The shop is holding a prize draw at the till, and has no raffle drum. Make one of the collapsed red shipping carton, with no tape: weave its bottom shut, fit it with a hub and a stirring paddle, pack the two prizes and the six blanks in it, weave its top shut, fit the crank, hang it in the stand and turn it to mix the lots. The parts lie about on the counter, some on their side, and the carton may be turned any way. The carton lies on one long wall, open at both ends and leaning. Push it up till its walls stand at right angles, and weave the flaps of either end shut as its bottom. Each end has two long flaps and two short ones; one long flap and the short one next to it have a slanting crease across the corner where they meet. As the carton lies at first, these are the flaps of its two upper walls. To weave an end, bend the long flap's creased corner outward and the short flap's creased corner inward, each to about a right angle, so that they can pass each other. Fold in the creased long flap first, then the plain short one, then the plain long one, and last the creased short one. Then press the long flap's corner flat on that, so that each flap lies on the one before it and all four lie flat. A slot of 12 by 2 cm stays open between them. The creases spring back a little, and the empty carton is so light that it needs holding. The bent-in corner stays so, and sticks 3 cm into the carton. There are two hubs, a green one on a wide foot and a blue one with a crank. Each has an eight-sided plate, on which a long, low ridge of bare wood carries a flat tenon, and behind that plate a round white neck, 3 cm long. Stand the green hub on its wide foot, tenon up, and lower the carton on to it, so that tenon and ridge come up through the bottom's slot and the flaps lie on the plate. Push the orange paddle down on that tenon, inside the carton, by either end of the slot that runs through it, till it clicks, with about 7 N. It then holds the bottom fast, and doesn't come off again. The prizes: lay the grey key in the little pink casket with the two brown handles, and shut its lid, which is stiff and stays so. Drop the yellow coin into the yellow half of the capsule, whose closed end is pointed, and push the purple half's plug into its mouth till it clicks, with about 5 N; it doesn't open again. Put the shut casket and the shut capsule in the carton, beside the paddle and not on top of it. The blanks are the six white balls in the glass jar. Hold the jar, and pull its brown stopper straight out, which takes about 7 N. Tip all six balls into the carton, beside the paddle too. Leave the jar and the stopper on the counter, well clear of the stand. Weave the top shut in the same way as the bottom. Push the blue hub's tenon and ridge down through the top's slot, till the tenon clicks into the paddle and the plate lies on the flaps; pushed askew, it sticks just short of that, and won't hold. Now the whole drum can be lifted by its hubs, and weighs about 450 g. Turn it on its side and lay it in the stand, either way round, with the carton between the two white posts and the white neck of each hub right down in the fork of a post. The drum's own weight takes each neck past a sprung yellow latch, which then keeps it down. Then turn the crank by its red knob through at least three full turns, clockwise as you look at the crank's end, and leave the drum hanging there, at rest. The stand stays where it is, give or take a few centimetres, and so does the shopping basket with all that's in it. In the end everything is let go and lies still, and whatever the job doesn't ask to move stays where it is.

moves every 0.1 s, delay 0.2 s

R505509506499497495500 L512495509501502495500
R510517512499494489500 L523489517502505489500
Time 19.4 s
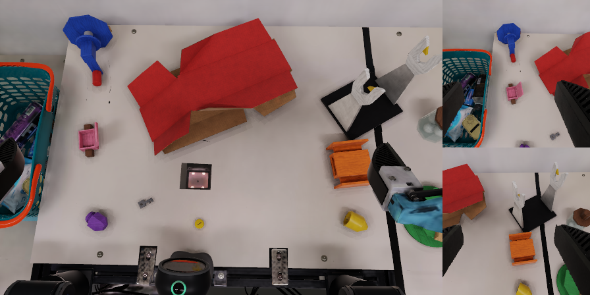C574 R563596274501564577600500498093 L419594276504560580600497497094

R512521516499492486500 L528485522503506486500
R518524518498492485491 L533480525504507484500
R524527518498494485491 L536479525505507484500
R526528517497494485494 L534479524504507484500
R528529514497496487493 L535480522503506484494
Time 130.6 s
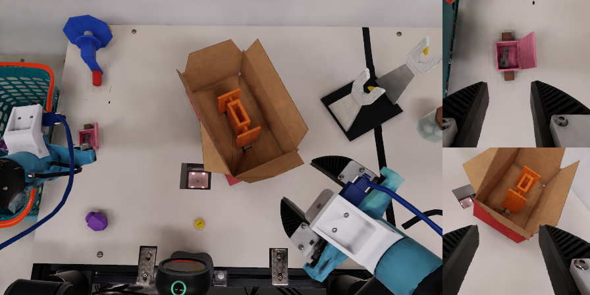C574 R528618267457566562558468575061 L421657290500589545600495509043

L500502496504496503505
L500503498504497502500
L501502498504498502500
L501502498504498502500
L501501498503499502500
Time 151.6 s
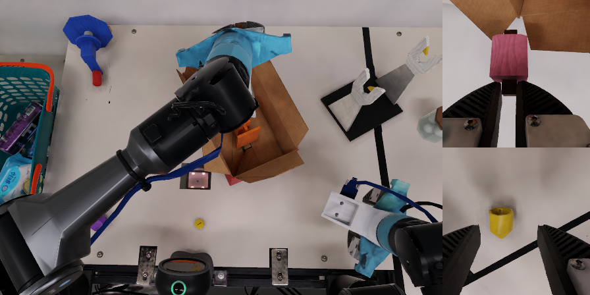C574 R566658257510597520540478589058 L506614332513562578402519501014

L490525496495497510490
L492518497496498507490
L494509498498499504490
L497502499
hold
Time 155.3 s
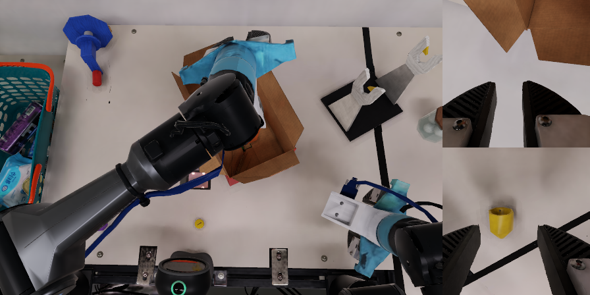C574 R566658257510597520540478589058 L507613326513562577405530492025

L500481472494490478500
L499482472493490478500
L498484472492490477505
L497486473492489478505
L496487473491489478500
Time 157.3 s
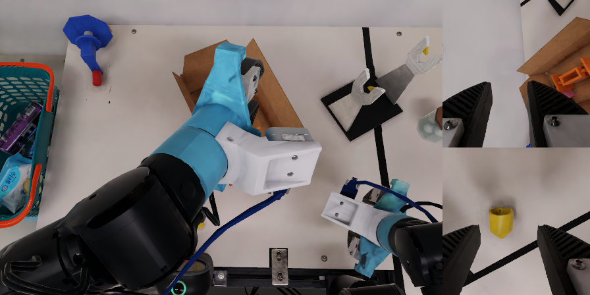C574 R566658257510597520540478589058 L508592294539560570490578439034

L494504488491494491500
L495504490493496494500
L496504493495498497500
L497504495497499499500
L496504496
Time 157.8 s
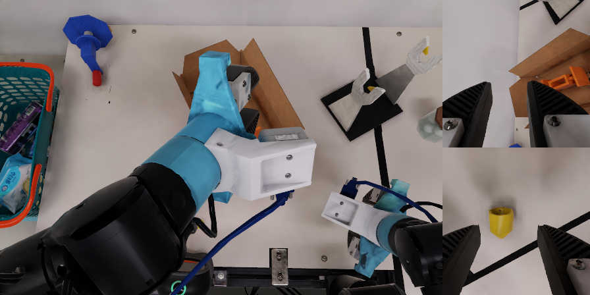C574 R566658257510597520540478589058 L508592291541561568502574433034

L496503496
L496502497
L497502497
L498502498
L499502499
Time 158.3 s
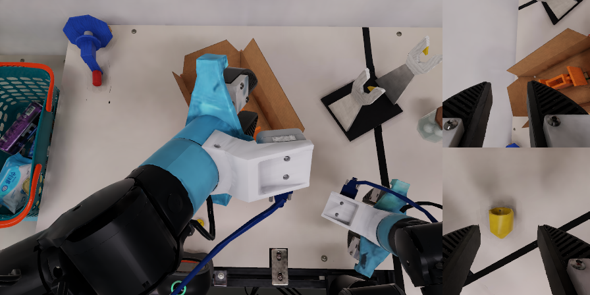C574 R566658257510597520540478589058 L507592291541561567503573432034

hold
hold
L499502495495496495500
L498504489491493489500
L497506485487490486500
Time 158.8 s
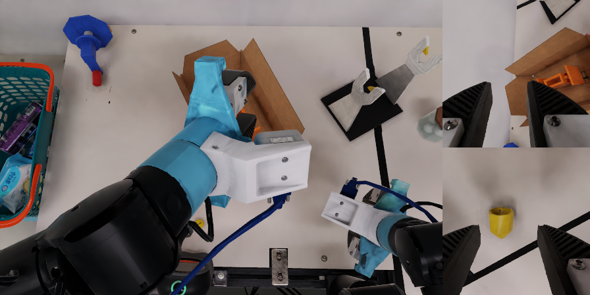C574 R566658257510597520540478589058 L507593290541562567504572431034

L497508484485488485500
L498510485485488485505
L497512486484487485506
L497514486484487486505
L498514487484487487500
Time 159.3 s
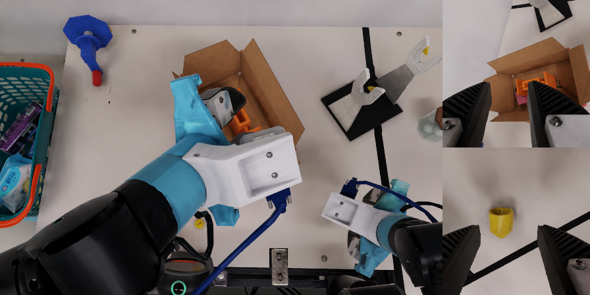C574 R566658257510597520540478589058 L505596284543566561527556421037

L498515487484486488500
L498517487484486488500
L497519488483485489500
L497520488483485490500
L497521490483485491500
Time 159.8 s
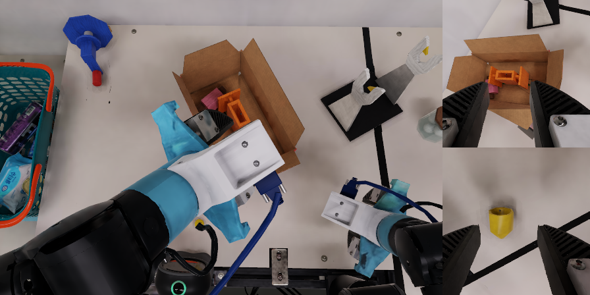C574 R566658257510597520540478589058 L503603279543572554551531419040

L496522491483484492500
L495523491483483493500
L494524492483483494500
L493525493483482494506
L493526493483482495506
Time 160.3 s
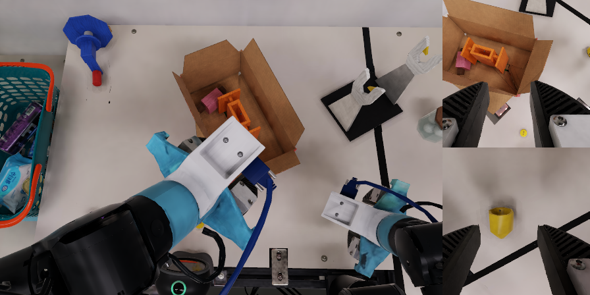C574 R566658257510597520540478589058 L502612273541580545570505428041

L493527493483482496500
L493527493484482496500
L492528494484482497500
L492528494484481498500
L493528494484481498500
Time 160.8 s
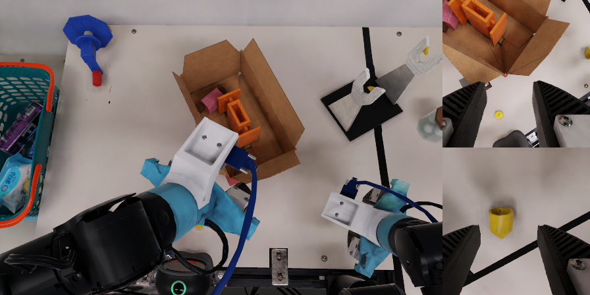C574 R566658257510597520540478589058 L498623269535587535585486449046

L494529494484481499500
L493531494484481500500
L493531494484481501500
L492531494485481501505
L492531494485481501505
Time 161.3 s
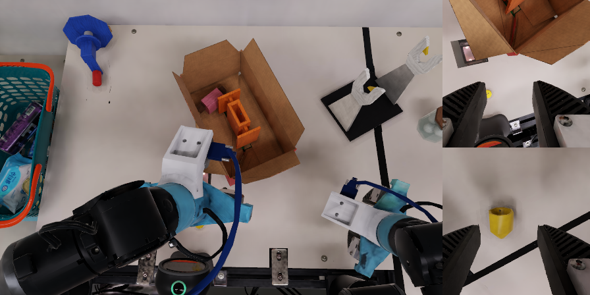C574 R566658257510597520540478589058 L494633265528593523595477478046

L492531493485481502500
L493530494485480502500
L493529494485480502500
L492529494486480503500
L496520497490487502500
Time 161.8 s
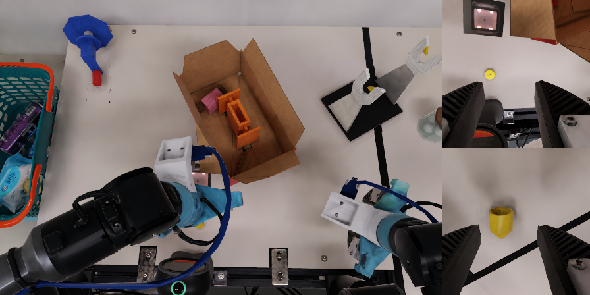C574 R566658257510597520540478589058 L489645261521597509597479510051

L496518497491488502500
L496517498492489502500
L495518497492488502500
L497514499494491502500
L498512500495492501500
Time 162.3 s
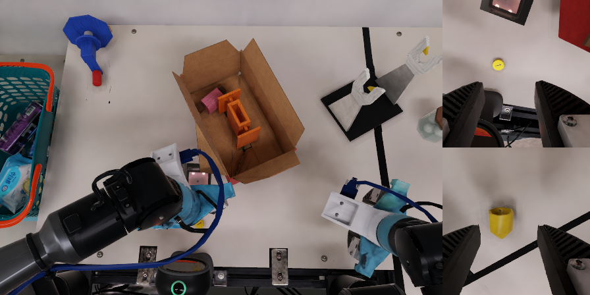C574 R566658257510597520540478589058 L486652258516599499594485531051

L498511500496493501500
L497512500495493501500
L497512500495493502500
L498512500495493502500
L498512500496493502500
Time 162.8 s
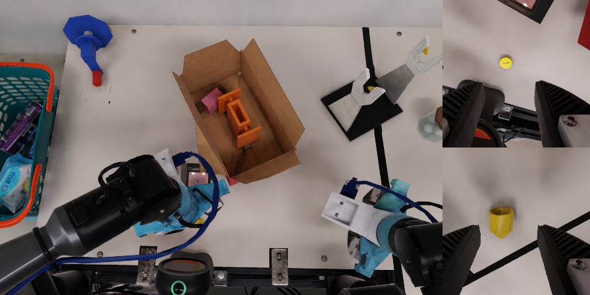C574 R566658257510597520540478589058 L485655256515599493590490542051

L498510500497495501500
L499507502498497500500
L501505503
L501504503
L501504503
